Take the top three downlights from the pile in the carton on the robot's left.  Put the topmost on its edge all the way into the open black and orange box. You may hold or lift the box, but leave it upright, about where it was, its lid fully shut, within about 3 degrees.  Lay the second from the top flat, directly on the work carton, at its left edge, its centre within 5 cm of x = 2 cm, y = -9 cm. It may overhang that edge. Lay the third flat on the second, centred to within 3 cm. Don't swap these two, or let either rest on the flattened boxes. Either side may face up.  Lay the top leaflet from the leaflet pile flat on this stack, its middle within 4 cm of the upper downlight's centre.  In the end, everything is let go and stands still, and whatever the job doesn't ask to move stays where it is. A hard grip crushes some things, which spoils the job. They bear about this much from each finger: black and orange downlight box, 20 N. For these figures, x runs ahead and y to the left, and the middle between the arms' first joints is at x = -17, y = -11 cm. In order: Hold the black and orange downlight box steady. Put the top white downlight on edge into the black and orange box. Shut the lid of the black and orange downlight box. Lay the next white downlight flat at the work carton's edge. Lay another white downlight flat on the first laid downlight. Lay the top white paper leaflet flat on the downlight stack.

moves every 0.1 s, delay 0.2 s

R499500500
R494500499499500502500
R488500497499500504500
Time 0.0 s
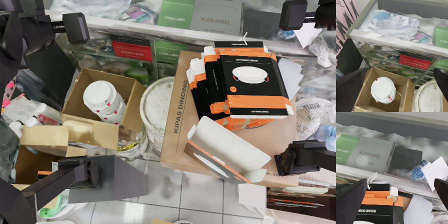C569 R587606359497566575600498506086 L431604348493563577600500509086

R482500495498500507500
R478500493497500509500
R472499491496499510500
R467500489494499511500
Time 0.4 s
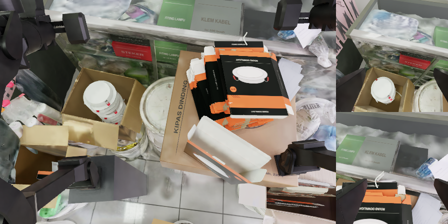C569 R582606357493567574600505505086 L431604348493563577600500509086

R464499485493499512500
R462500482492500513500
R460500478491500514500
R459500475490500514500
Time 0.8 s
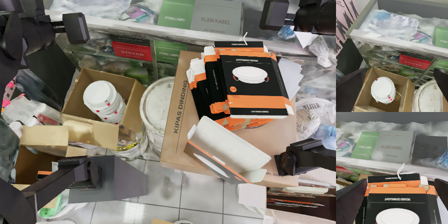C569 R567606351480571567597523504086 L431604348493563577600500509086

R459499471489501514500
R459499467487501514500
R462499463486502513500
R464498460485502511500
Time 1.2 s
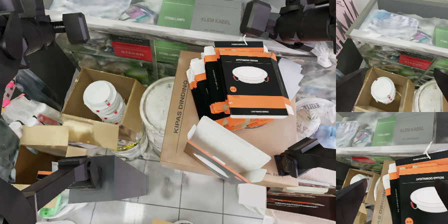C569 R550606340467575557591541498086 L431604348493563577600500509086

R467498458485502510500
R470498456484502509500
R474499454484503508500
R477498452483504507500
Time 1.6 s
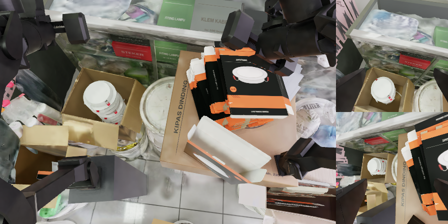C569 R536605323458580542584552485086 L431604348493563577600500509086

R482498452483504505500
R486497453484504504500
R490499455485504502500
R493498457486504501500
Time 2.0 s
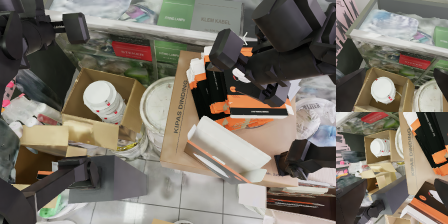C569 R529604304453585526578553468086 L431604348493563577600500509086

R497498459486504500500
R500498461487504500500
R501498465489504499500
R503498468490504498500
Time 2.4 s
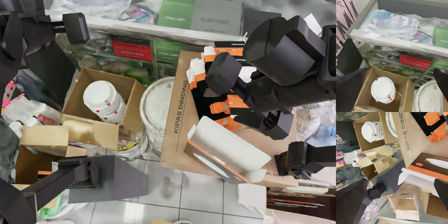C569 R527603287454588513576546454086 L431604348493563577600500509086

R504498472491503498500
R504499476492503498500
R504499480494503498500
R504498483495502499500
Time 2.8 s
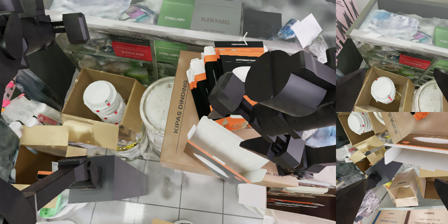C569 R528603275456590504574539445086 L431604348493563577600500509086

R503499488496501499500
R502499494
R501500498
hold
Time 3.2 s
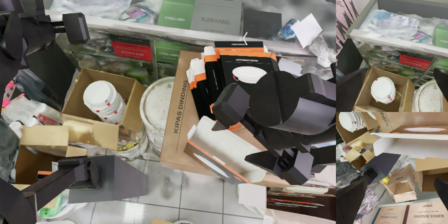C569 R529602270458591501574535442086 L431604348493563577600500509086

hold
hold
hold
R500506499500500497500
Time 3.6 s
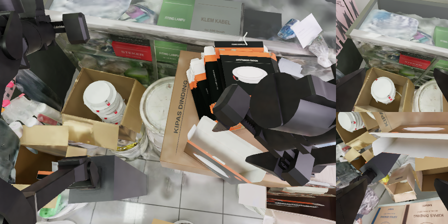C569 R530602270458591501573535442086 L431604348493563577600500509086

R501512500500500495500
R501515500500500494500
R501516500500500494500
R500514500500500495500
R500514500500500495500
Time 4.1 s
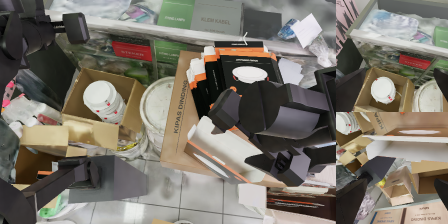C569 R530607270465594501576529442086 L431604348493563577600500509086

R501515501500500495500
R501515500500500495500
R500516500500500494500
R500515500500500494500
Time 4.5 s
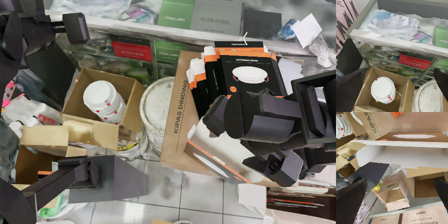C569 R530613270471596501578524442086 L431604348493563577600500509086

R501515501500500495500
R501514501500500495500
R501515500500500494500
R500515500500500495500
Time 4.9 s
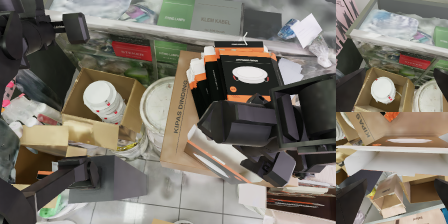C569 R531619270478598500579518441086 L431604348493563577600500509086

R501515501500500495500
R501514500500500494500
R500515500500500494500
R500510500500500496500
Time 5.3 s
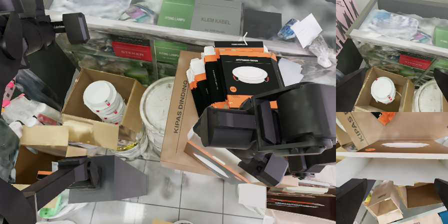C569 R531625270486599500580512441086 L431604348493563577600500509086

R500510501500500496500
R500512500500500495500
R501510500500500495500
R500510500500500496500
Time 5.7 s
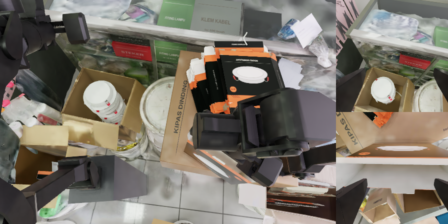C569 R531629270492600500581506441086 L431604348493563577600500509086

R501513500500500495500
R501510500500500496500
R500504501
hold
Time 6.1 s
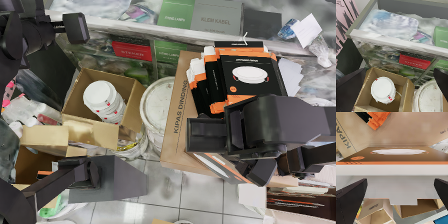C569 R532634270498600500581501442086 L431604348493563577600500509086

R499500500500493500500
R499500500500486500500
R500500502501483499500
R500500503501483500500
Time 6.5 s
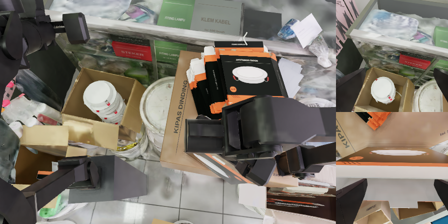C569 R532634270498600500586501449086 L431604348493563577600500509086

R500500503501483500500
R500500503501483500500
R500500504501483500500
R501500504501483500500
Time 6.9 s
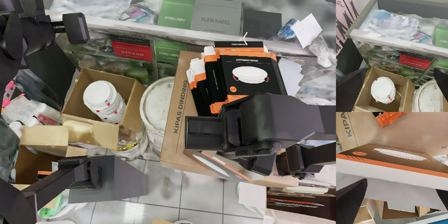C569 R532633271498600500595501468086 L431604348493563577600500509086

R501501504500483500500
R500500504500483500500
R500501502501489499500
R500500501501496499500
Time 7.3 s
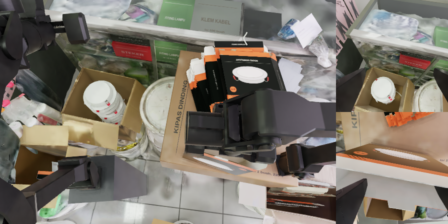C569 R532633274498600500600502493086 L431604348493563577600500509086

R500500500500506500500
R500499500499512500500
R500487500500511504500
R499475500500507508500
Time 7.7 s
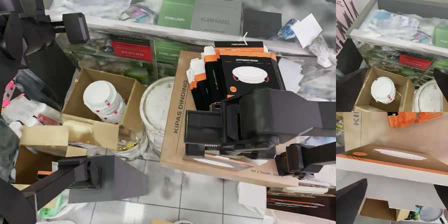C569 R532633273499600500600501493086 L431604348493563577600500509086

R498468500501503512500
R499466500501501514500
R499465501501500514500
R499465500501500514500
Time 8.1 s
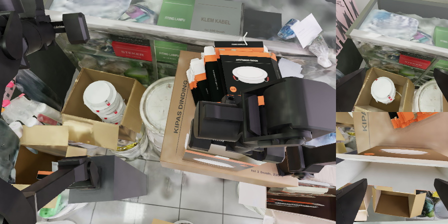C569 R532622273484599501597516483086 L431604348493563577600500509086

R498465500501500514500
R498465500501500514500
R499479500500500508500
R500493500
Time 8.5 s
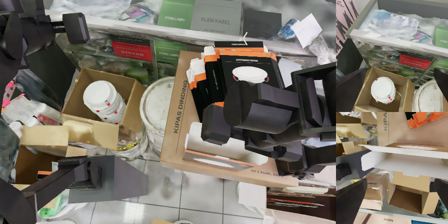C569 R531610274468595503593532484086 L431604348493563577600500509086

hold
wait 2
R500501502
R499502508500503499500
R498504516501507498500
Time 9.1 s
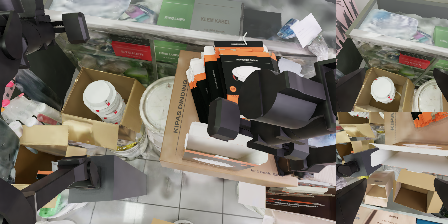C569 R531607274463593503592536483086 L431604348493563577600500509086

R497506525501510498500
R498507533500512497500
R500509541500515496500
R504511547500517495500
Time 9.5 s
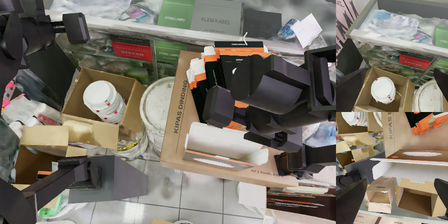C569 R530609283467594508590534472086 L431604348493563577600500509086

R509513552499520494500
R514514556498521494500
R522515560498522494500
R530516562497523495500
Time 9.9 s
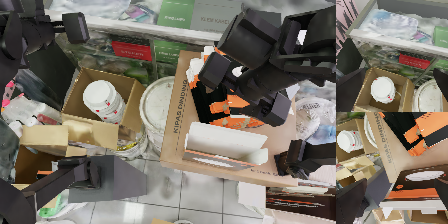C569 R533613300476596513583527451086 L431604348493563577600500509086

R537517560496524495500
R545517557496524495500
R552519552495524495500
R558519547495524496500
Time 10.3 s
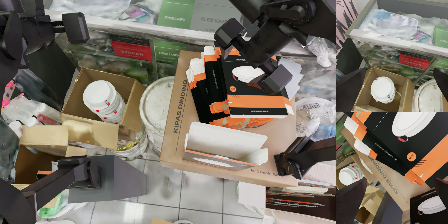C569 R548621327490599513562517423086 L431604348493563577600500509086

R562519540494524497500
R564518533494523497500
R564517525495521498500
R561517518495519499500
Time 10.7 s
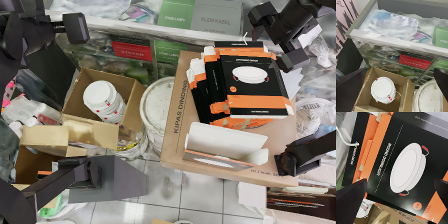C569 R573629344498600507533507406086 L431604348493563577600500509086

R558516512495518499500
R553515507495516500500
R546511503497514500500
R537509500497511500500
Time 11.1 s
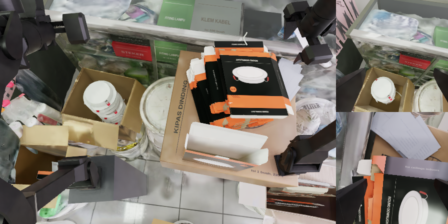C569 R596635349500600500508500400086 L431604348493563577600500509086

R526507499498508500500
R515504499499504500500
R506502499
hold
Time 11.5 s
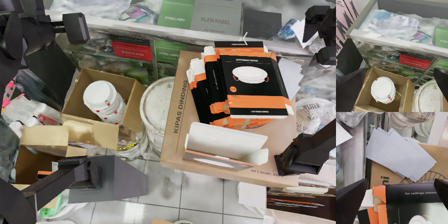C569 R607638349500600497495497400086 L431604348493563577600500509086

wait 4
L500501501
L499505504499498498500
L498508509499496495500
L497515513498493493500
L496520516498491491500
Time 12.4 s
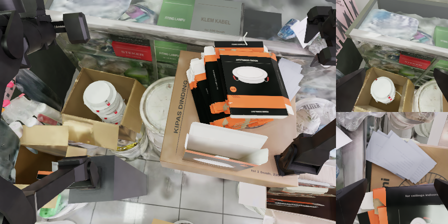C569 R608638349500600497496497400086 L430606349493564576599498511086

L495524519497489490500
L494528522497487488500
L493533523497485487500
L493539523496484485500
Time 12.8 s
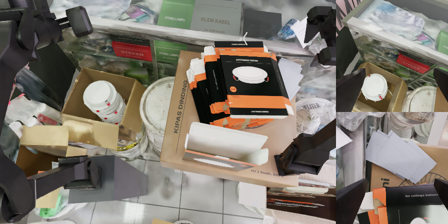C569 R608638349500600497496497400086 L429615357491568573595485526086

L493543523496483484500
L492547523496481484500
L492550521497479484500
L491553518497478484500
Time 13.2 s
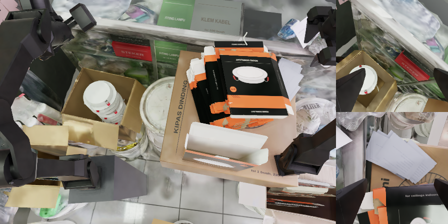C569 R608638349500600497496497400086 L426632366489574566581468549086

L492557515496477484500
L492559512496476484500
L491560508497475484500
L492562504497475484500
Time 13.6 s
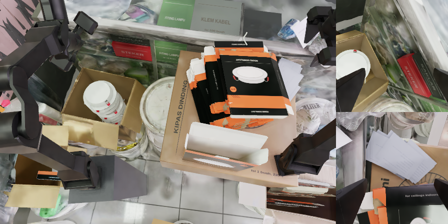C569 R608638349500600497496497400086 L423654372486580558552457573086

L493561501498475485500
L493560496498475487500
L494558493498475488500
L494556490498476489500
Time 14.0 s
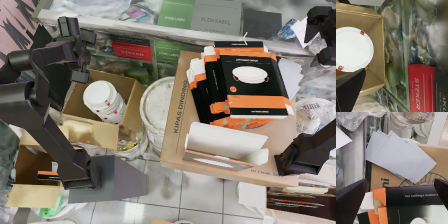C569 R608638349500600497496497400086 L420679372483586549514453587086

L495554487498477489500
L495550484498478490500
L496546484498479492500
L497541483499480493500
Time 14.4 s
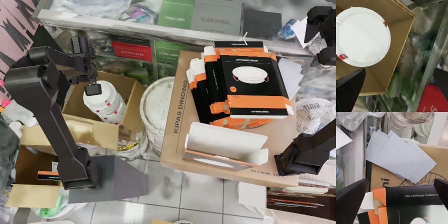C569 R608638349500600497496497400086 L418700367481590540478456587086

L497536484499482494500
L498532484499484495500
L498527486499487496500
L499521488500490497500
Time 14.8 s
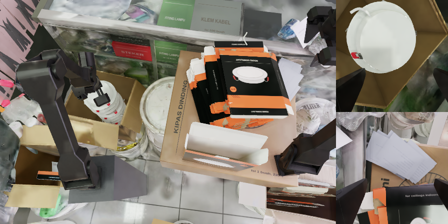C569 R608638349500600497496497400086 L416715361479592533453461579086

L500514491500493497500
L500508494500496498500
L500504498
hold
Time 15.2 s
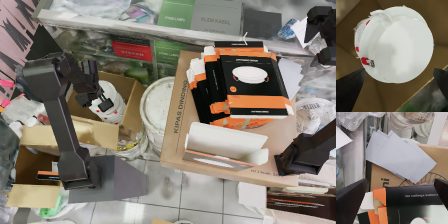C569 R608638349500600497496497400086 L416721357479593531443463573086

hold
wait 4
L500506499500500501500
L501511499
L501512499
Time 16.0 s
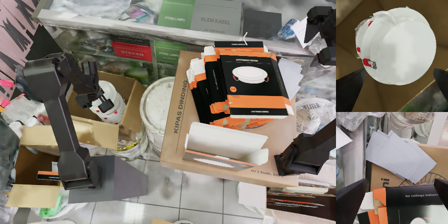C569 R608638349500600497496497400086 L416722357479593531443463573086

L501512500500500501500
L501513500
L501511500500500502500
L500512500
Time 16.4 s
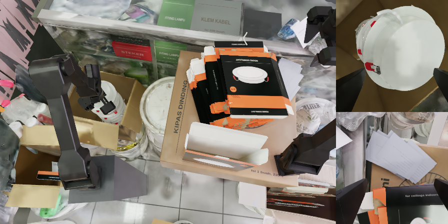C569 R608638349500600497496497400086 L417727356478593531444462574086

L501514499
L501512500
L500511501
L500512502
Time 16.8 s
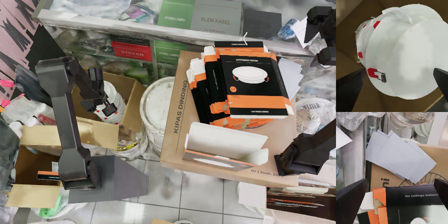C569 R608638349500600497496497400086 L417732356476592530444462573086

L498510502504500504500
L497506504508500507500
L497505504510500509500
L497504504510500508500
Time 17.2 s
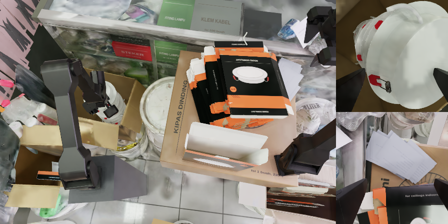C569 R608638349500600497496497400086 L416736357472589535446455571086

L496505504512500510500
L496506505514500511500
L497504502509500508500
L499501500503500503500
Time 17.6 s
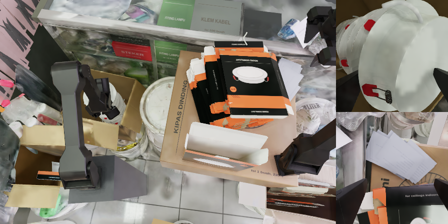C569 R608638349500600497496497400086 L415738359461577550453437562086

L501502498500500500478
L503505496500500500478
L502503496500500500486
L502502494
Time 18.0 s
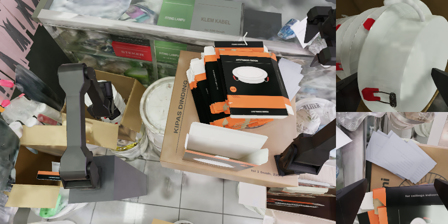C569 R608638349500600497496497400086 L414737361458572554456431557066

L501498495496500498492
L501497495495500497492
L501494496495500497487
L501491497496501497489
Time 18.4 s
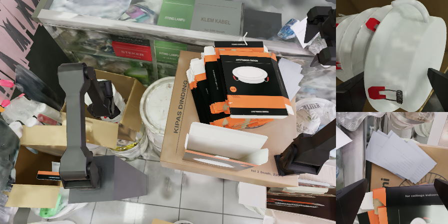C569 R608638349500600497496497400086 L414736360459575552454433559065

L501489497496501498484
L501489496497501498487
L501487498499500500482
L500488498500500501486
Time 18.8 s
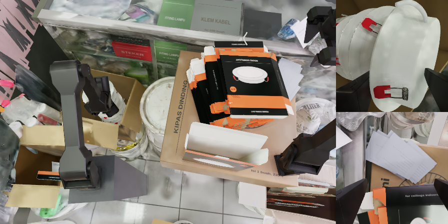C569 R608638349500600497496497400086 L414730361461577550452436560052

L499488499501500501482
L498489499501501501487
L498491501501501502484
L497491502502501503486
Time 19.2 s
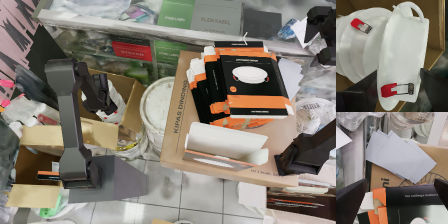C569 R608638349500600497496497400086 L414725361460576551453435560041

L499495501501500502488
L500500499500500500490
L501501499499500499492
L501502498499500500492
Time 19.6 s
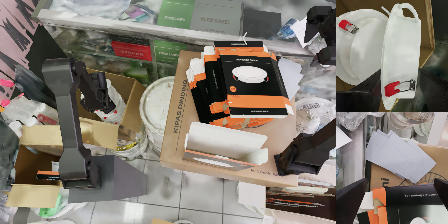C569 R608638349500600497496497400086 L413723362458573553455432558036

L501502498499501500492
L500502497
L501502498
L501502498
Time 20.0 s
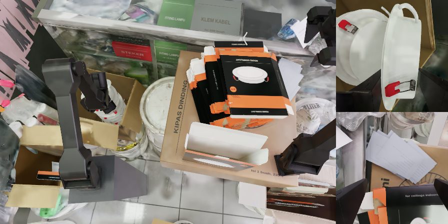C569 R608638349500600497496497400086 L413723362458574553455432558036

L500502498
L501501498
hold
L499498501
L498494504501500500490
L495489508502500501490
L492485510502500502490
L493475509502500502487
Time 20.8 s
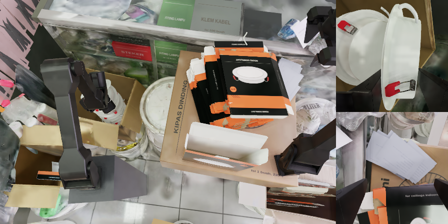C569 R608638349500600497496497400086 L412721362458574553455433559035

L496466506501500501489
L498456504501501501490
L499453502501501501491
L502450498502505502490
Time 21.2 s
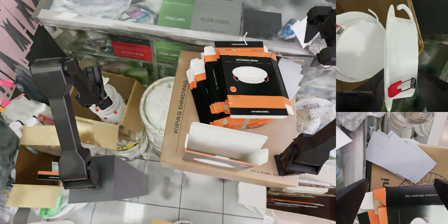C569 R608638349500600497496497400086 L411710364458574553456432559032

L505448496502508504490
L506447494502512505490
L507446493502514506490
L508446491502515506490
